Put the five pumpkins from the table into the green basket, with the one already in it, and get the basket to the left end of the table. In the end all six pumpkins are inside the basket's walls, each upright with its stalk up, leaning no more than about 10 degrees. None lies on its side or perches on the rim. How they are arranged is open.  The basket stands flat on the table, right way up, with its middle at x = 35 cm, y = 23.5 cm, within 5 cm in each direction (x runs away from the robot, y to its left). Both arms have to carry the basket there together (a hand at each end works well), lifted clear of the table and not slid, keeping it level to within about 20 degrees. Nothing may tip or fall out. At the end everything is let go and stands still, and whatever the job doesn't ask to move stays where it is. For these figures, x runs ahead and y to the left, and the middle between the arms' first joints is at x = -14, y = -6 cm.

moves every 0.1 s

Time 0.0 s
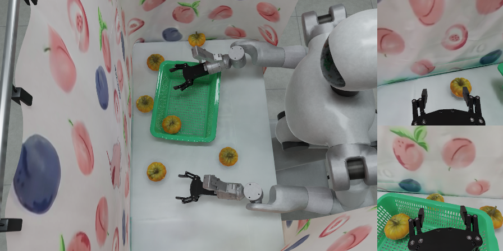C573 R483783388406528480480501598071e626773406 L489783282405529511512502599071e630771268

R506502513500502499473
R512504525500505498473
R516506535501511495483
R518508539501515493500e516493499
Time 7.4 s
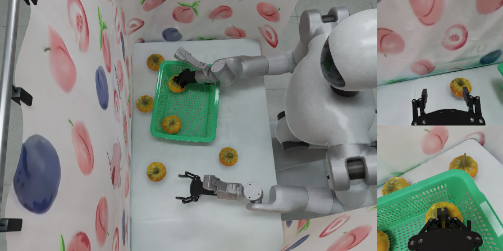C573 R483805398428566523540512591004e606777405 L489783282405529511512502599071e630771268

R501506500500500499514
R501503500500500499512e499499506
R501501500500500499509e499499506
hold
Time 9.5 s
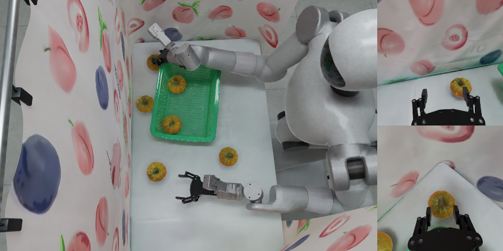C573 R465797422450574545567500574044e574772397 L489783282405529511512502599071e630771268

R492509511
R498502506
hold
Re501500495
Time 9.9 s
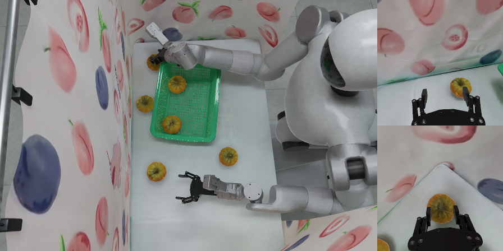C573 R464798424451574546568500573044e572771397 L489783282405529511512502599071e630771268

Re500500495
R500501498
hold
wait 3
R496511503500500500494
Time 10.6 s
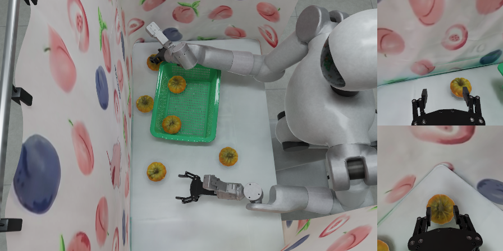C573 R463799424451574545568500573043e572771397 L489783282405529511512502599071e630771268

R493521507500500500494
R494523510501500500484
R494520510501500500487
R496515507501500499492
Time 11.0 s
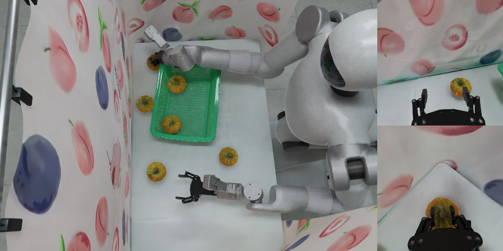C573 R460807427450574545568501573028e572771399 L489783282405529511512502599071e630771268

R497510506
R497504503500500500474
R499501503500500500474
R500500502500500500485
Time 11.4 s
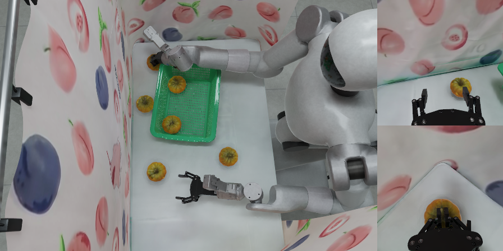C573 R459809428451574545568500574006e571771400 L489783282405529511512502599071e630771268

R500500502500500500495
R500500501500500500495
R501500501500500500495
hold
hold
R501501502
R501501502
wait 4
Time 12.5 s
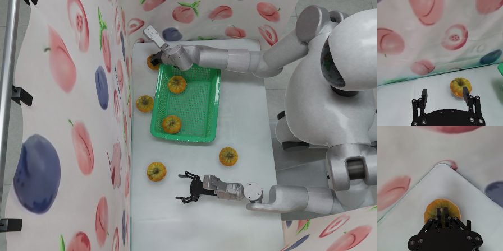C573 R460809428451574545568500574005e571771401 L489783282405529511512502599071e630771268

hold
R499489500
R498478500501500501495
R493459498502498503495
R492448495502495504495
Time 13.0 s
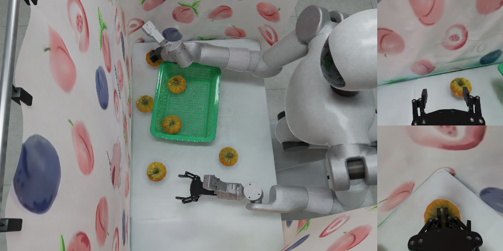C573 R459801428450574546567499574005e570770400 L489783282405529511512502599071e630771268

R495444490503494505495
R500449486503493505495
R509461475502491505495
R518471469502491504495
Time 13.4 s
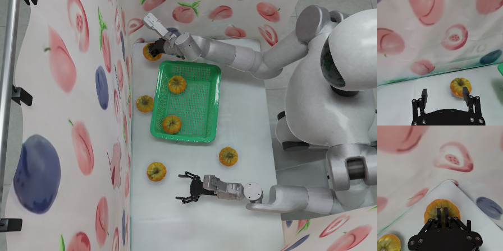C573 R461779422439567542557500582005e572771398 L489783282405529511512502599071e630771268

R528487459501491502495
R534496454500490501495
R537507452499490500495
R538513454499491499495
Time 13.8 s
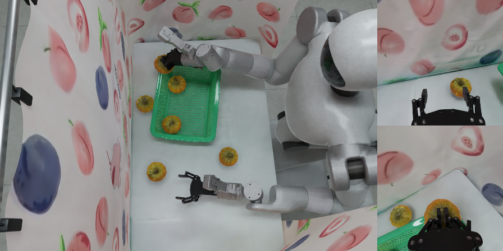C573 R472777407433566535547501588005e583775394 L489783282405529511512502599071e630771268

R532514463500493499495
R525513471500494499495
R513508485500497499495
R505503496
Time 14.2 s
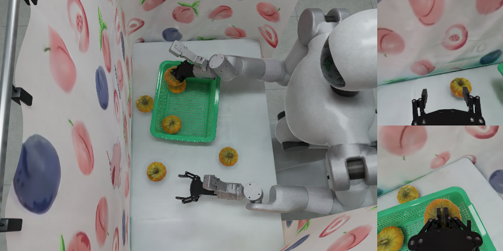C573 R483782395432567529539500592005e594777393 L489783282405529511512502599071e630771268

hold
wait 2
R507506492499499500495
R515513483499498499495
R524523474499494497495
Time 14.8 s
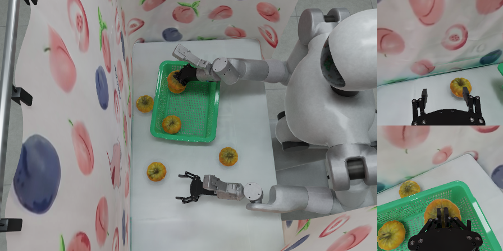C573 R485783392431567528539501592005e597777394 L489783282405529511512502599071e630771268

R529527469499492497495
R532531469500491496495
R533532469500491495495
R528530474500492496495
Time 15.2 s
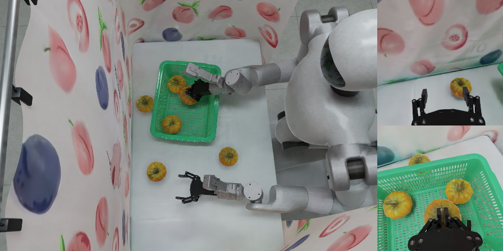C573 R497795379432571519527501596005e609777398 L489783282405529511512502599071e630771268

R523527478500493497495
R516523487500496497495
R511520492500498498495
R505514496
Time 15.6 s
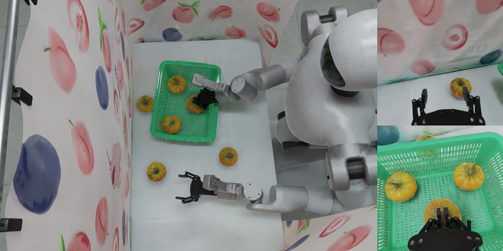C573 R504804373433573514521501598005e615776402 L489783282405529511512502599071e630771268

R503512498e506499498
R501506500501499500514e505499496
R502503500500500499511
R501501500500500499508
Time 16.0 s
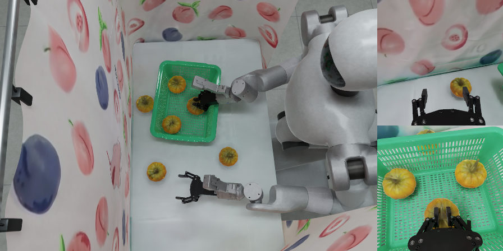C573 R505806372433573514520500598015e617776402 L489783282405529511512502599071e630771268

hold
hold
hold
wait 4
R498490504500500500512 L513502507500502499473
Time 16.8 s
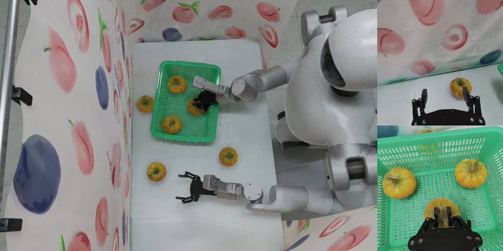C573 R505806373434574514520499598017e617776401 L490783282405529511512502599067e632771267

R496479508500500501512 L526505513500505499473
R492473521499501501520 L540508520500512497482
R491474532499500500514 L548511523499517495500
R490475544500501501513 L549510522498518495500
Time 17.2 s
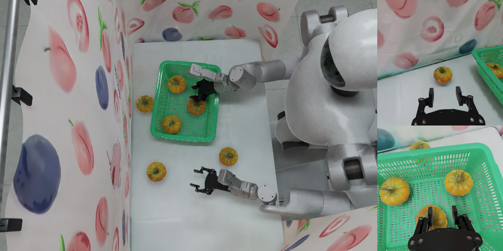C573 R502797382434574513520501598039e615776401 L505786291410533528531502595044e643763261

R490476548501501501506 L548510522498518495500
R492477550 L547509522498519495500
R492477548e490497528 L546510521497519495500
R495482539e493496531 L545510520497518495500
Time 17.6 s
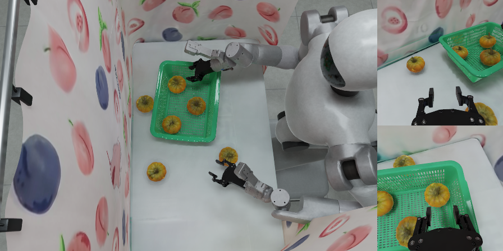C573 R499789400434574513520501598043e612776407 L524790301423540550555501583044e651751251

R496485533503500502500 L545510521497518495500
R498492516 L543511521497518496500
R499498506 L542512520497517496500
Re499495518 L530515517498512497500
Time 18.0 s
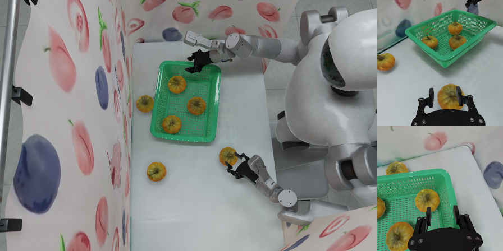C573 R498786406433573514520500598043e611775413 L539794309439546564573500569044e653743244

Re499494523 L519517516499508498500
R501500503 L509511509500503499500
L502503503
hold
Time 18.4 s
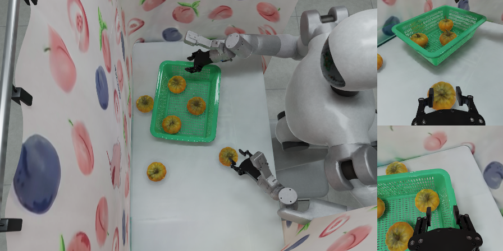C573 R498786406433573514520500598043e610773418 L544798313444547568577500564044e652743244

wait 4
L496510503500498500494
L492520506500496500494
L491521507500495500483
L491519507500495500486
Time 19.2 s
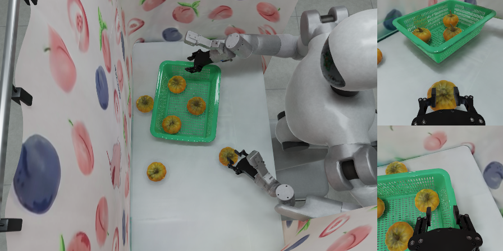C573 R499786406433573514520500598043e610773418 L541804314440547565574500568035e651747247

L493514506500497500491
L495510504500498500500
L497505502500499500474
L499501501501500500474
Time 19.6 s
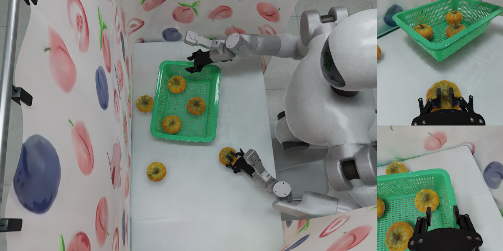C573 R499786406433573514520500598043e610773418 L539809316438548563571500570011e650751250

L499500500500500501484
L500500500500500500493
L500499500500500500494
L500499500500500500494
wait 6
L501489503500501500494
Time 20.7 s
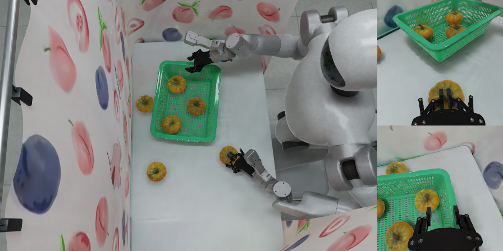C573 R499786406433573514520500598043e610773418 L539808316438547563571500570006e650750249

L501479507501503501494
L503464517502509503494
L504456523503514504494
L500454529503517506494
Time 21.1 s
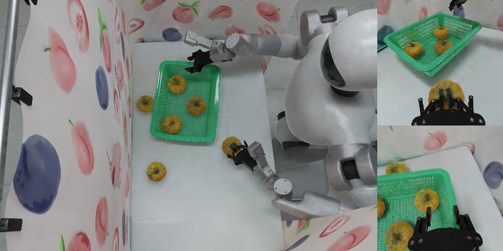C573 R499786406433573514520500598043e610773418 L541794324447543573581501559006e646750245

L497459530503518506494
L491464536503519506494
L485468540502519507495
L477474544502519507495
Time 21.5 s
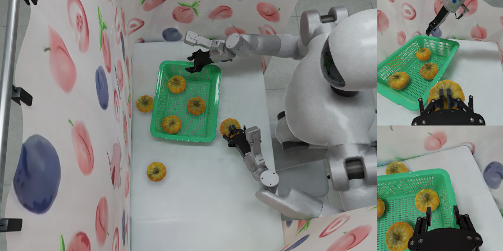C573 R499786406433573514520500598043e610773418 L537781339466537586594505535006e628759243

L471480547501518507495
L466488549501517507495
L465493550501517506495
L466500550500517506495
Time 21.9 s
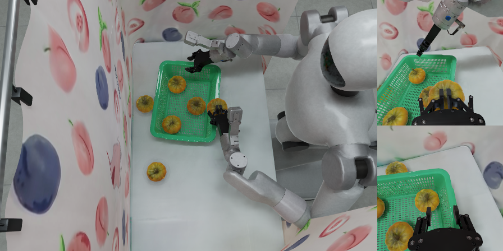C573 R499786406433573514520500598043e610773418 L526777356483535592598512513006e601769251

L468505550499516506495
L476509541499513504495
L483510533499510503495
L491507517499505501495
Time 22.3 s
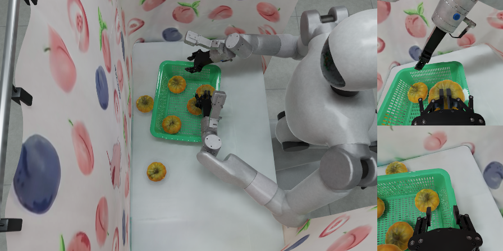C573 R499786406433573514520500598043e610773418 L516781374500536593598518494006e579769264

L497500506
hold
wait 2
L498508510500503502495
L495516520499505503495
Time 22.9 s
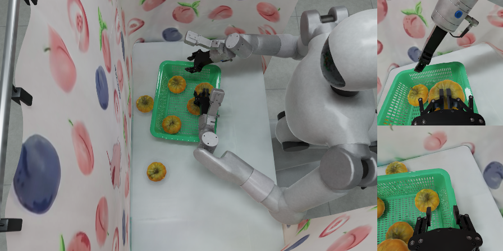C573 R499786406433573514520500598043e610773418 L515784377502536593598519491006e575768268

L495527530497510504495
L494534535497513506495
L495535531497512506495
L497534524497510505495e471482526
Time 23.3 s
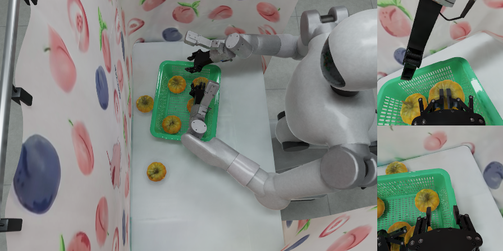C573 R499786406433573514520500598043e610773418 L513797389514540591593526474006e565765280

L498527514498506503495e479485515
L497522505497503502495
L499515503
L500510502
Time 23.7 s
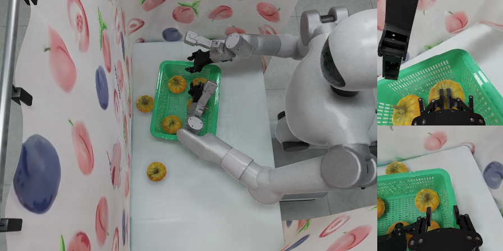C573 R499786406433573514520500598043e610773418 L512804392517542589591527469006e560761284

L500505501500501501514
L500502500500501501511e496497499
L499500500500500501508
L499501499
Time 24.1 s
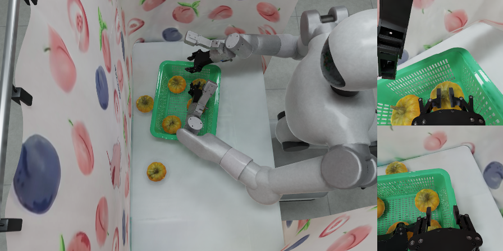C573 R499786406433573514520500598043e610773418 L512806392517543589591528469016e559761284

L500500500
L500501499
hold
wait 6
L497490490500499499512
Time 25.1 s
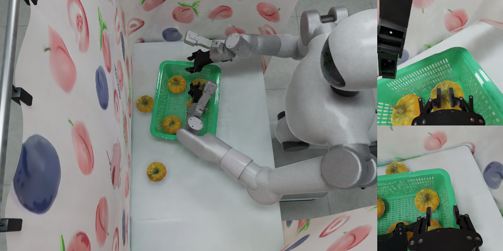C573 R499786406433573514520500598043e610773418 L512805392517543589591528469017e559761282

L493481480500498498512
L484478464498494498521
L478478455497491497514
L474482449497489496513
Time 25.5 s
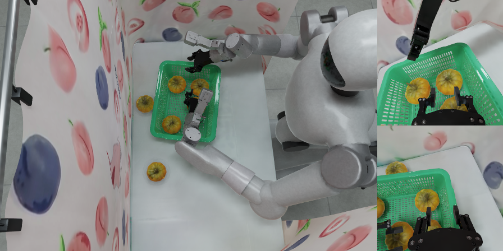C573 R499786406433573514520500598043e610773418 L506797377510545589595523477039e561760270

L474485449497488496506e504492461
L474489448497488496500e504490463
L472491447496489497500
L472491448496488496500
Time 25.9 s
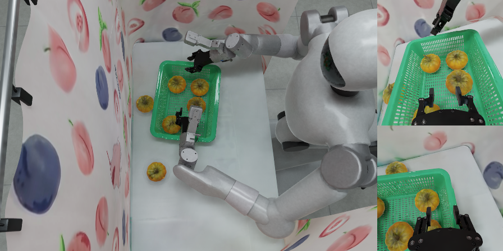C573 R499786406433573514520500598043e610773418 L496793355498549587598516493043e564757256

L472491448496487496500
L473494448497487496500
L473496447497487495500
L474499447497487495500
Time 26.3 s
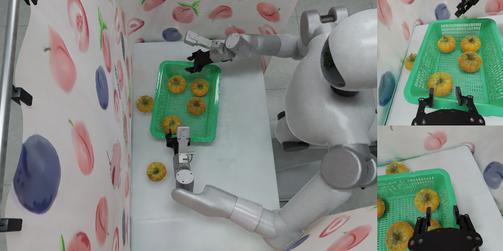C573 R499786406433573514520500598043e610773418 L485791333486553583599509511043e567753247

L473500446496486495500
L472502446496486495500
L472503446497486496500
L473506447498486495500
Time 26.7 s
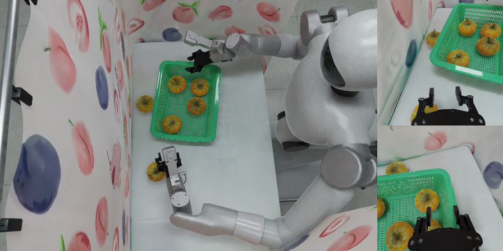C573 R499786406433573514520500598043e610773418 L475793311474559577596503529043e568750242

L474507448498486495500
L479510462498490497500
L483512475499493498500
L490507490500497499500
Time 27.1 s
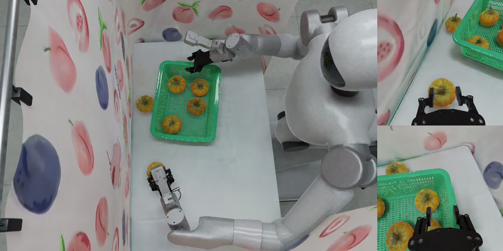C573 R499786406433573514520500598043e610773418 L468798297467562572591500541043e568748241

L496501498e497496499
Le498496497
hold
hold
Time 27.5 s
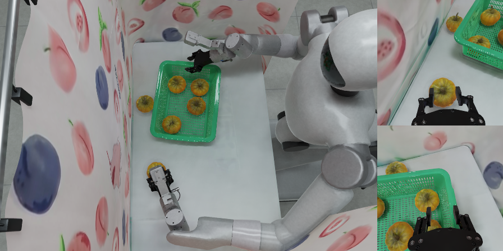C573 R499786406433573514520500598043e610773418 L468798297467562572591500541043e567748241

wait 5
L498510504500500500495
L496520507500500500495
L496524510500500499484
L496522510500500499487
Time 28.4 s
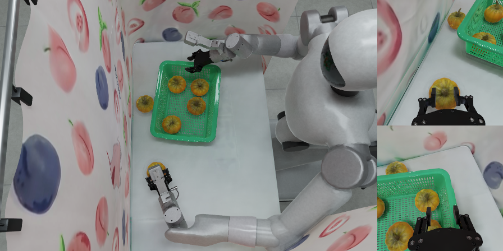C573 R499786406433573514520500598043e610773418 L466805299467562572591500542032e565749244

L497515508500500500492
L498511506
L499506503500500500473
L501502502500500500473
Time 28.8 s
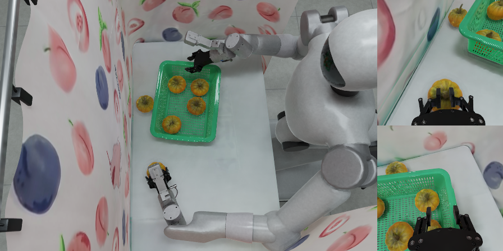C573 R499786406433573514520500598043e610773418 L465809301467561572591500542017e563750247

L500500501500500500483
L501501500499500500495
hold
hold
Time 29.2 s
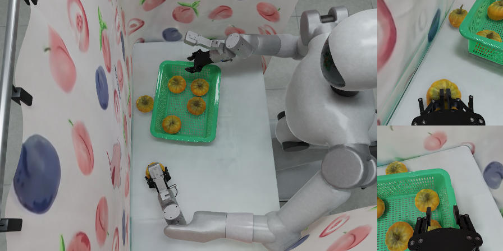C573 R499786406433573514520500598043e610773418 L465808301466561571591501542005e563750247

L502502501
L502502501
hold
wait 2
L503491503500501499496
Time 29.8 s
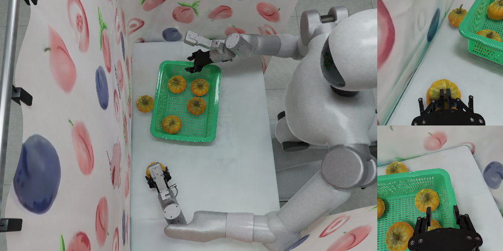C573 R499786406433573514520500598043e610773418 L465808301467562571591500542004e564750246

L505481506
L511466516501504500496
L517457523501507499496
L521455528501509499496
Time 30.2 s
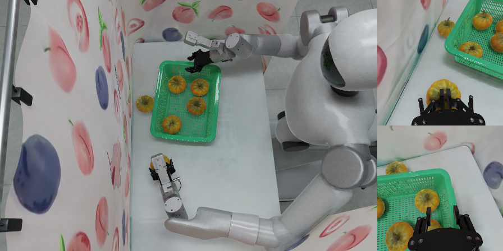C573 R499786406433573514520500598043e610773418 L471795309474562573593497536004e565748243

L521454530501509500496
L524459534501509499496
L525463537500510499496
L527472542500510499496
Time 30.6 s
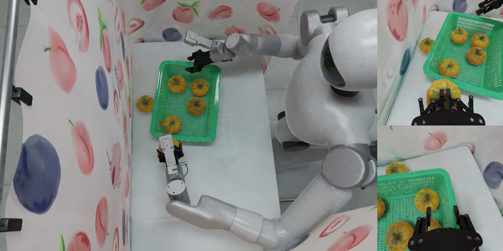C573 R499786406433573514520500598043e610773418 L481780323485563576597495524004e563745242

L528479547501510499496
L531492549501510498496e489498510
L531501548500509497496e489499512
L525510535499507498496
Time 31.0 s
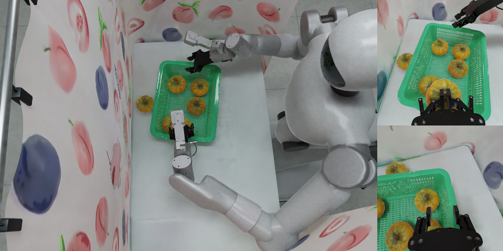C573 R499786406433573514520500598043e610773418 L491778339495563577599492513004e560745245

L520512527500506499496
L511509513500503499496
L504502505
L500499501
